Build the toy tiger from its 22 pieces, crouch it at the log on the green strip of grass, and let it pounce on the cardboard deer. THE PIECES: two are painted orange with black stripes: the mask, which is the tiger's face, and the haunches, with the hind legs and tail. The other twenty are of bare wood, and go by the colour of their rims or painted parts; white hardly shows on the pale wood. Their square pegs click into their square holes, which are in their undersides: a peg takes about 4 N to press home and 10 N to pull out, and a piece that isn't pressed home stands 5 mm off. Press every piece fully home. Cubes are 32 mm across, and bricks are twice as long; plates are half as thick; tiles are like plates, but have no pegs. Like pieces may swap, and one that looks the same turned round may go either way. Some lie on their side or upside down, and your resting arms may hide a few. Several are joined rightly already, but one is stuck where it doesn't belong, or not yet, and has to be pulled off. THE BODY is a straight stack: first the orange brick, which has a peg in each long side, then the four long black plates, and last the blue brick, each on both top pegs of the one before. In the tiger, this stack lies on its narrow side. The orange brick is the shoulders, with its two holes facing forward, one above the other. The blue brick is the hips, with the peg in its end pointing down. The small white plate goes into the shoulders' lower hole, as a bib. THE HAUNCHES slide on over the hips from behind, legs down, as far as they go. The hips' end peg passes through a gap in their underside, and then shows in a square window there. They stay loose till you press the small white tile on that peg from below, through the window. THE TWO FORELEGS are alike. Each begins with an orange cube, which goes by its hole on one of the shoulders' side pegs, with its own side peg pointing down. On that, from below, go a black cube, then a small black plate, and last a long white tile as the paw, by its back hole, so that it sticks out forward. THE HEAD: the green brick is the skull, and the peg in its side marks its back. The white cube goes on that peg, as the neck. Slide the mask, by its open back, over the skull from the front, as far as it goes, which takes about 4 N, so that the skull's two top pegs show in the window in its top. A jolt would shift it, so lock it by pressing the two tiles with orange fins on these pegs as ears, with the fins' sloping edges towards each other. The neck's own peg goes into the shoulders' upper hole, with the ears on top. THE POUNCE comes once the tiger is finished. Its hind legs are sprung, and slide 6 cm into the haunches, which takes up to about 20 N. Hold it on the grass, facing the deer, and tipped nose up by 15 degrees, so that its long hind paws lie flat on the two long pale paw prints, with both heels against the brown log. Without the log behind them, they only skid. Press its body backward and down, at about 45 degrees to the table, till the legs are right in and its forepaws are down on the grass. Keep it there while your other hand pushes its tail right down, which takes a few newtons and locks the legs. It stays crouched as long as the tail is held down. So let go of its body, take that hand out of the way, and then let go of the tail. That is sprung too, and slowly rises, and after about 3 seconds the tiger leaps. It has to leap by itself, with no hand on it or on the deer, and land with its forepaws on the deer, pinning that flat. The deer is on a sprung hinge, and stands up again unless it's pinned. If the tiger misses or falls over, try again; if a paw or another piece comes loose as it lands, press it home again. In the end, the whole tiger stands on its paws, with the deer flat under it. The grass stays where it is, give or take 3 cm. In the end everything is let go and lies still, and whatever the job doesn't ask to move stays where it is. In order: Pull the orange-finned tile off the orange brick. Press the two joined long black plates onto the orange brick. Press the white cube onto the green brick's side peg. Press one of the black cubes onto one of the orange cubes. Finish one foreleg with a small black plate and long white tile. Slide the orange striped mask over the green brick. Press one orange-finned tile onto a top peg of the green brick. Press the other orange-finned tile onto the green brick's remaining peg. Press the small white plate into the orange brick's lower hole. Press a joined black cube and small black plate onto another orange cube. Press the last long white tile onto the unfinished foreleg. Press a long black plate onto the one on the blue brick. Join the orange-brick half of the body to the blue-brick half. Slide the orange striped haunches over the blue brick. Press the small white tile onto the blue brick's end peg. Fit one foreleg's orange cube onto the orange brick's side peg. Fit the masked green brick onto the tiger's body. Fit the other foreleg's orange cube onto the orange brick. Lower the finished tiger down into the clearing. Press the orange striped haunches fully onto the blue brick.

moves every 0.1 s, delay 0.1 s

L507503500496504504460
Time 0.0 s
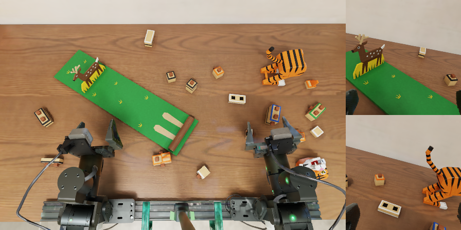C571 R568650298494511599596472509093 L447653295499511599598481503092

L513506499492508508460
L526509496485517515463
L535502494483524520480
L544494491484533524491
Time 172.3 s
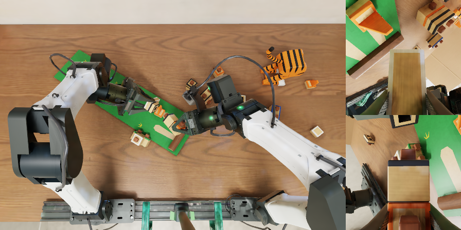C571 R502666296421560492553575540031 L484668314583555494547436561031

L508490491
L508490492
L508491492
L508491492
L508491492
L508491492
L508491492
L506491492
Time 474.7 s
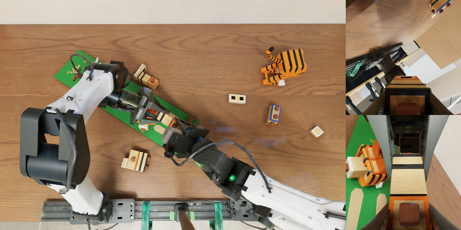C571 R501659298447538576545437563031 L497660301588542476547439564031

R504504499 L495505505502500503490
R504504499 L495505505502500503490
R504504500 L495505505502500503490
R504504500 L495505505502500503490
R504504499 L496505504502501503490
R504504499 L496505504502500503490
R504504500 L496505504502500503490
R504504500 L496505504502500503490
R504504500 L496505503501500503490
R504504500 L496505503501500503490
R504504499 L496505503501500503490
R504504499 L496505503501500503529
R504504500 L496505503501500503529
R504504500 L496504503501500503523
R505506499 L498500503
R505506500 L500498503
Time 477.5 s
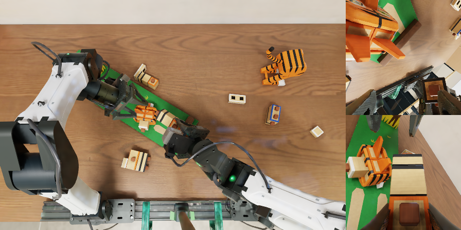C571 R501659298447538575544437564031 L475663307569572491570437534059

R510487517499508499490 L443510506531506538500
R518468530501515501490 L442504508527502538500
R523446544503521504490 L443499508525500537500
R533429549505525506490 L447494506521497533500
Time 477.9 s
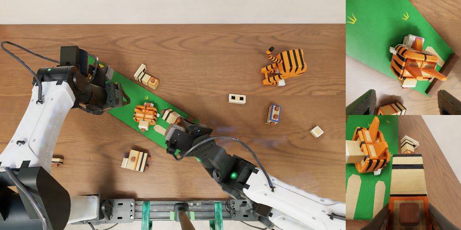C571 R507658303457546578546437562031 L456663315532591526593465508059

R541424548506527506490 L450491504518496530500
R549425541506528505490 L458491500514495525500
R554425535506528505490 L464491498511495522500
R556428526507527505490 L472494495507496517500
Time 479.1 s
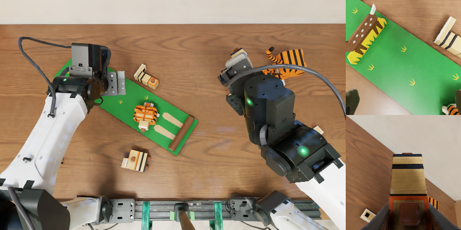C571 R546616319510542590574436522031 L453659334492582556600507503091

R512479501505506502490 L564513538507500503500
R509483501504504502490 L566515531507500503500
R508484501504504502490 L567515526507500502500
R507484501504503502490 L570516520508500501500
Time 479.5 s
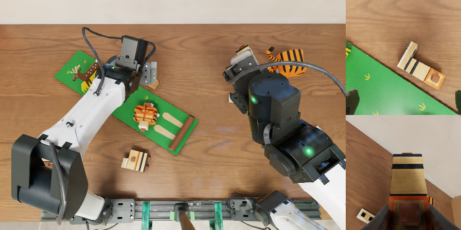C571 R548615319511541590574436520031 L472664345492578562599511500091

R506484501503503501490 L571517516508500500500
R506485501503503501490 L573519508508500500500
R506484502503503501490 L573520504508500499500
R506484502504503502490 L573521497509500498500
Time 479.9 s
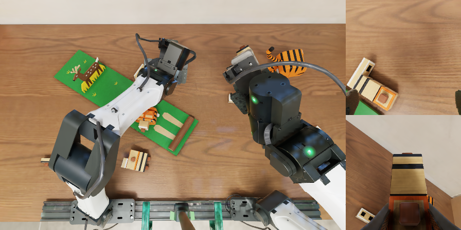C571 R548615319511542590574436520031 L500671351494571570599512496091

R506484502504503502490 L572522493509500498500
R506485502504503501490 L571524487508500498500
R506485502504503501490 L571525483508501497500
R506485502504503502490 L569525477509501496500
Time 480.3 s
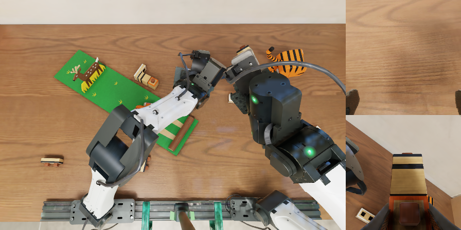C571 R548615319511542590574436520031 L522678349498565576599511493091

R506485502504503501490 L567525473508501496500
R506485502504503501490 L561525470507500496500
R506485502504503501490 L556525469507500495500
R506485502504503501490 L546522470507500495500
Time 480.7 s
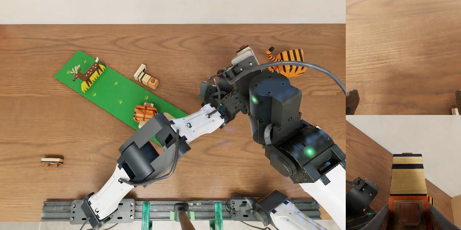C571 R548615319511542590574436520031 L544686340504558581599508489091

R506485502504503501490 L540521471506500496500
R505485502503503501490 L532518474505500496500
R504488501502502501490 L528516477504500496500
R502495500 L521513481503500497500
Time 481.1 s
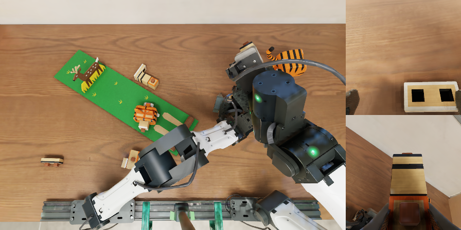C571 R549612319513539591575436517031 L557691332509552585599504488091

L517511484502499498500
L511509489
L507507492
L504507494
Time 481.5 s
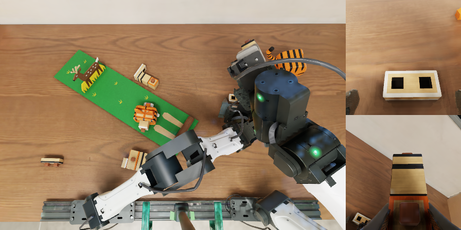C571 R549611319513538591575436516031 L561693328510550586599502488091

L504507494
L504508494
L504509493
L504509493
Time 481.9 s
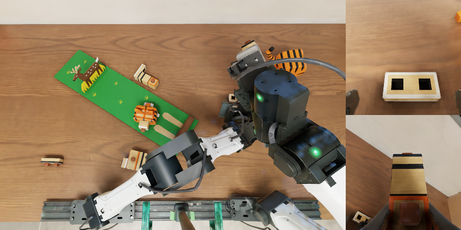C571 R549611319513539591575436516031 L561692329509549587599501489091

L504509493
L504509493
L504509493
L504509493
L503508494
L502505496
L501501499
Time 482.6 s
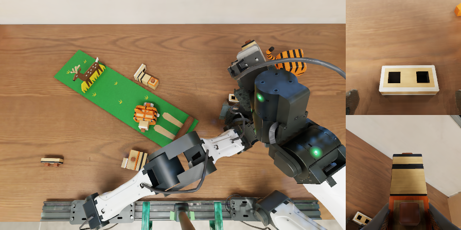C571 R549611319513539591575436516031 L562694327509550586599502488091

hold
hold
L502502506
L504505512501498499500
L504509517
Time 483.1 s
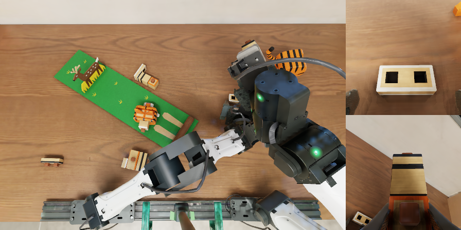C571 R549611319513539591575436516031 L564694328510549587599501488091

L501512519
L497511519
L494508520
L494504516
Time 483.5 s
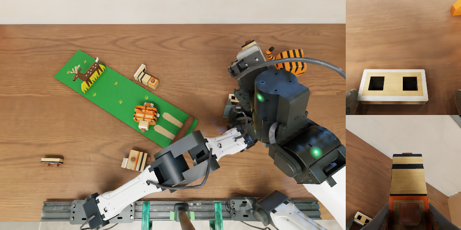C571 R549611319513539591575436516031 L566698331509549587599500489091

L496502511
L497501508
L497501507
L497502506
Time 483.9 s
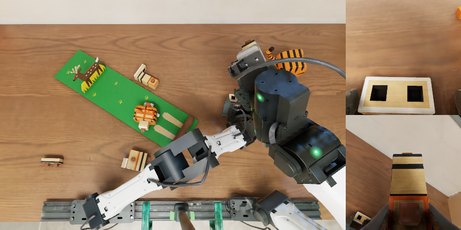C571 R549611319513539591575436516031 L565698332508548587600500490091

L497502506
L496502506
L497502506
L496502506
L497502506
L497502506
L497502506
L496502506
L496502506
L497502506
L497502505
L497502505
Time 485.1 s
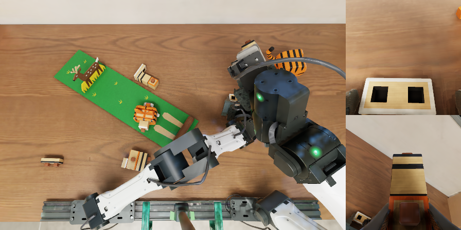C571 R549611319513539591575436516031 L565698333508548587600501490091

L497502505
L497502505
L497502505
L497502505
L498501504
L499501502
hold
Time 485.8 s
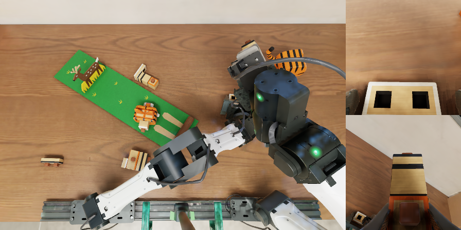C571 R549611319513539591575436516031 L564698334508549587599501490091

hold
hold
L501501500500500500460
L500501500500500500460
L500500500500500500460
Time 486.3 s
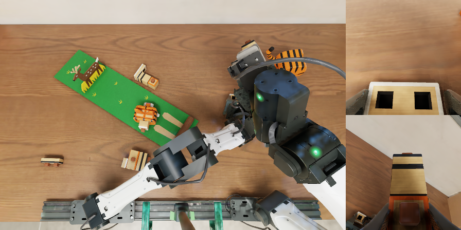C571 R549611319513539591575436516031 L564699334508549587599501490063

L501500500500500500460
L500500500500500500460
L500500500500500500460
hold
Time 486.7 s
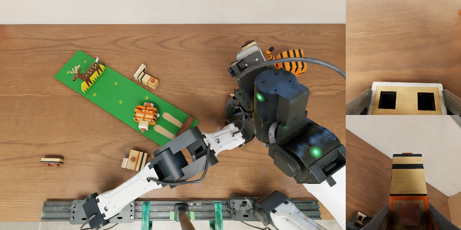C571 R549611319513539591575436516031 L564699334508549587599501490063

hold
L501488500
L500478500
L487467509498500505490
L474456518497499510490
L454453531494499515490
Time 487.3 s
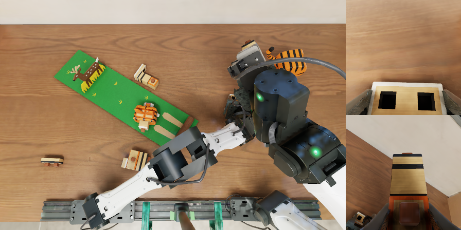C571 R549611319513539591575436516031 L562698334505553585599508489063

L442454541493499517490
L437453539491500518490
L437453533490502518490
L438454525488504516490
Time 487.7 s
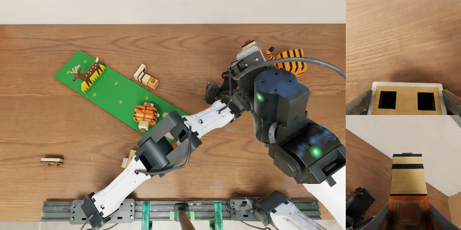C571 R549611319513539591575436516031 L535694346484565574593535489063

L438455520487505516490
L436455514486505514490
L434455510485505514490
L433456504484505512490
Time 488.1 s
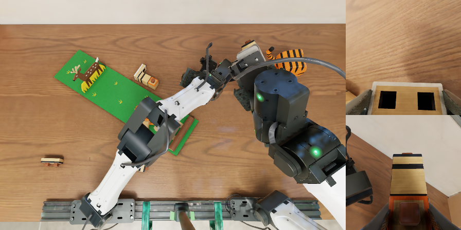C571 R549611319513539591575436516031 L513689350470574560584550480063

L433458500483505511490
L433465494481506509490
L433472490480506507490
L434483483478506506490
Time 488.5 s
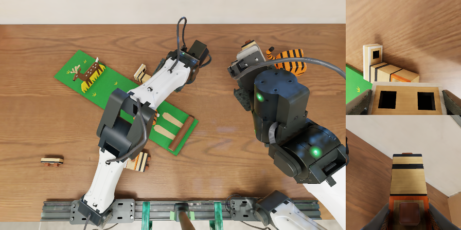C571 R549611319513539591575436516031 L488683349459582541575556465063

L433493476476506505490
L434502466473506504490
L435506460472505502490
L438504454472505499490
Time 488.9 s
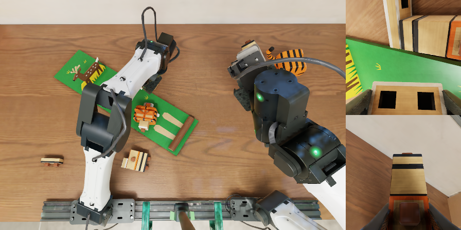C571 R549611319513539591575436516031 L460686341453587513571546446063

L441501451472505496490
L448498448473505494490
L455496448474505492490
L465495450477504490490
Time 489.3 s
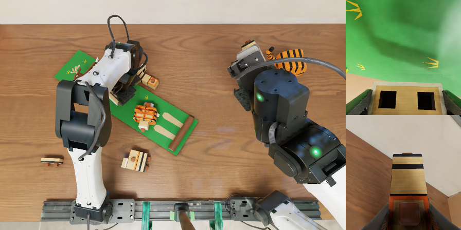C571 R549611319513539591575436516031 L442689327455588487571527435063

L471494454480503489490
L481499464485503490490
L489505471490503492490
L498508481494503495490
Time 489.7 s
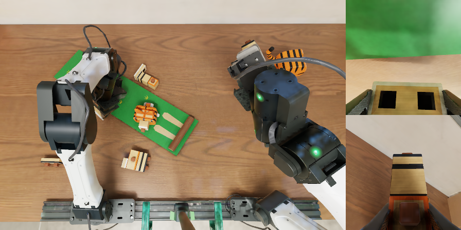C571 R549611319513539591575436516031 L430692314462586467572505430063

L502509488497502496490
L502504492
L502502490
L501500490
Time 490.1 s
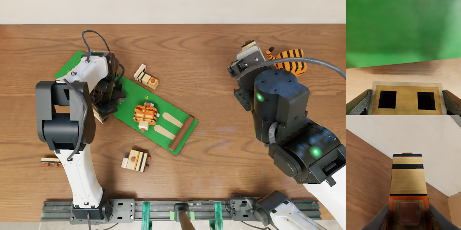C571 R549611319513539591575436516031 L431694314464587467570502429063

L501500490
L501500491
L501500490
L501500491
L501500491
L501500491
L501500491
L501500490
L500499493
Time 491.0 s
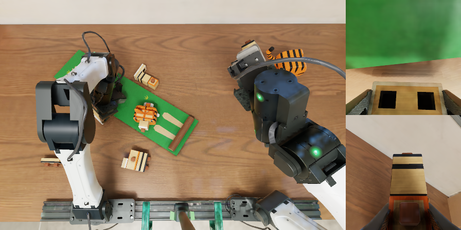C571 R549611319513539591575436516031 L431695312464587466570501429063

L500497496
L500496498
L500496498
L501496498
L501496498
L500496498
L500496498
L500496498
L500496498
L500496498
L501496499
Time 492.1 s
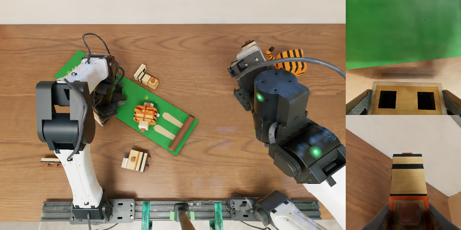C571 R549611319513539591575436516031 L430695311464586464570500429063

L501496501
L501495501
L500495501
L500499501503500501490
L500502501503500502490
L500503501502500502490
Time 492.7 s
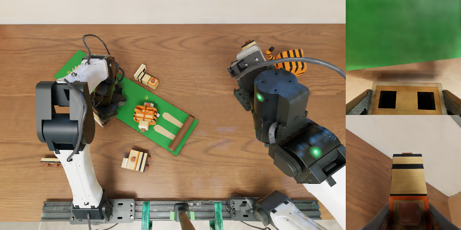C571 R549611319513539591575436516031 L431696311465587465570500429063

L500503501
L501503501
L501503500
L500503500
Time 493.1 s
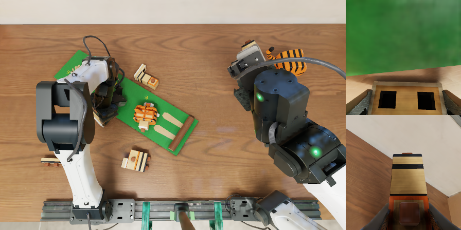C571 R549611319513539591575436516031 L431697311465587466570501429063

L500502499
L500502499
L501502499
L500502499
L501502499
L501502499
L501502499
L500499499
L500496499
L500497500501500501529
L500497500501500502529
L500497500501500502522
L500496502
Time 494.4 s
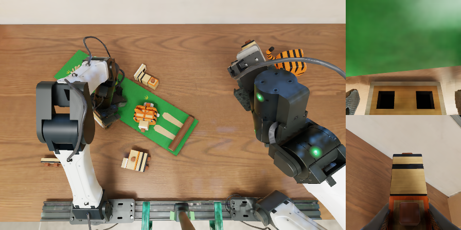C571 R549611319513539591575436516031 L430697310465587465570500429090

L501496502
L500496503
L500496503
L500496503
L505486507
L510477511501500501500
L513457518504498502500
L518443526509498502500
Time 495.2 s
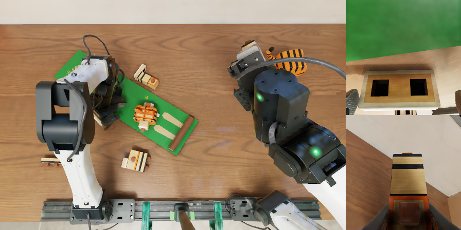C571 R549611319513539591575436516031 L431693309464585461571498430091

L519438519521490508500
L519439512532483513500
L517453503539475516460
L513471494541470517460
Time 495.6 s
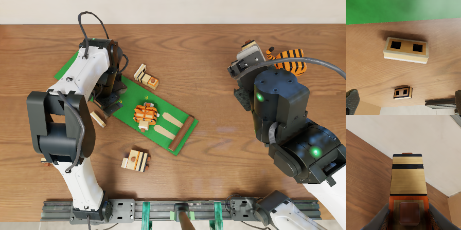C571 R549611319513539591575436516031 L437672314460590481578522441070

L510487488541466514474
L508493485541464512492
L506493484543463508500
L505493484545463505500
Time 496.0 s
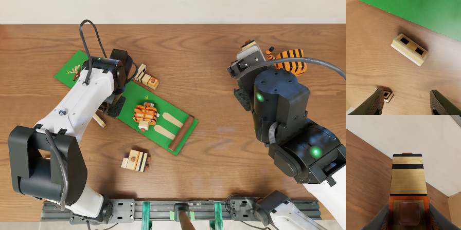C571 R549611319513539591575436516031 L442671309453588506587547484044

L503495483545463500500
L502496483545464497500
L500501483545465493500
L500506483545465490500
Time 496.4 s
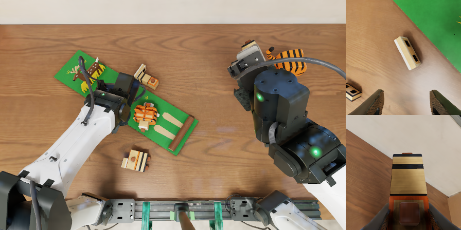C571 R549611319513539591575436516031 L444671304451582528586541529044

L498518484539469489500
L497528486534473489500
L493532490523480492500
L491532492514486496500
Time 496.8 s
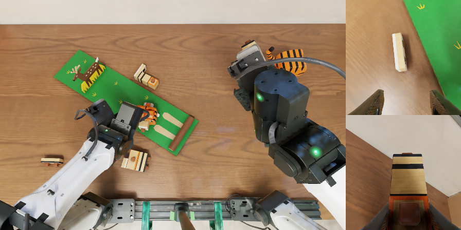C571 R549611319513539591575436516031 L445679299451574547576510564044

L489524500507491499500
L486521503502495502500
L486515504499497503500
L487513502497499504500
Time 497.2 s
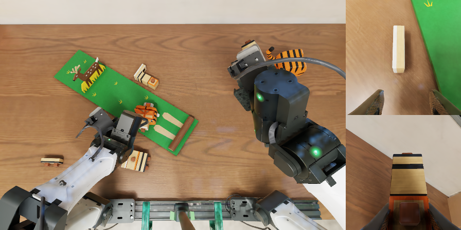C571 R549611319513539591575436516031 L443687301451570551570497572044

L492509500496500504500
L495507498496501503500
L496505497497501503500
L496505497497501503500
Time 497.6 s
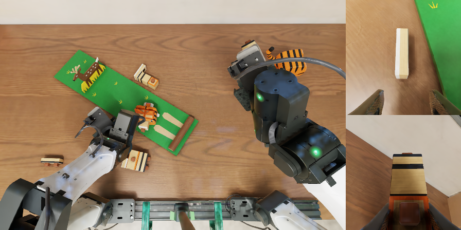C571 R549611319513539591575436516031 L441688301450570551570498572044

L497504498497500502500
L497503498497500502500
L497503499497500502500
L497503499497500502500
L497503499497500502500
L498503499497500502500
L498503499497500502500
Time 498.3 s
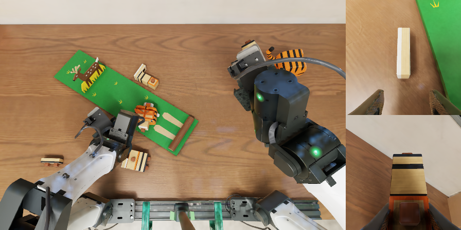C571 R549611319513539591575436516031 L441689301450570550570499572044

L498502500
hold
hold
hold
hold
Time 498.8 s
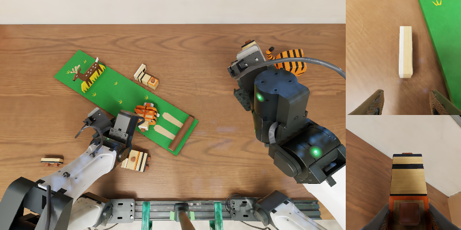C571 R549611319513539591575436516031 L441689300449570549570500572044

hold
hold
L500498502
L500498502
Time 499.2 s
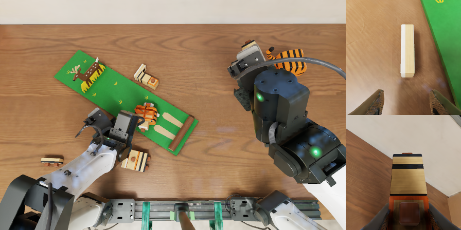C571 R549611319513539591575436516031 L441690300449571549570502572044

L501498503
L501498503
L501497503
L501497503
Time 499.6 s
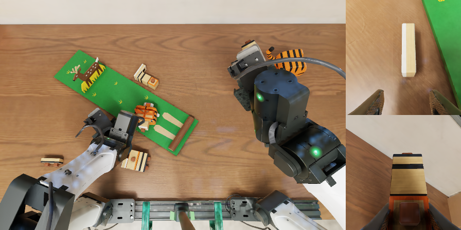C571 R549611319513539591575436516031 L440690300449571548570502571044

L501497503
L497501507
L494505510
L491511512
L490515511
L490517508
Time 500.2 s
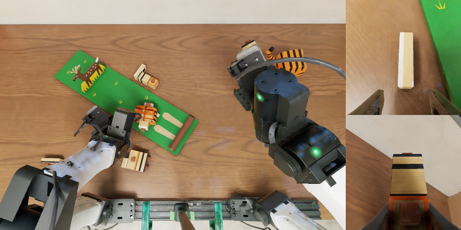C571 R549611319513539591575436516031 L438692304448569549569500573044

L491518505
L493516502497502500500
L495515500497502500500
L498510498
